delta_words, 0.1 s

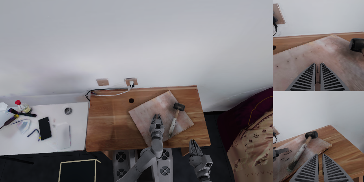R 365 1213 259, -3 37 93, 95 29 -8, 11. L 142 1271 464, 9 51 85, 99 -1 -10, 11. Camera 1302, -1 88 47, 100 1 0

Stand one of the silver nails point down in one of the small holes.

R right 0 tipaway 0 open 1 L right 0 tipaway 0 close 1
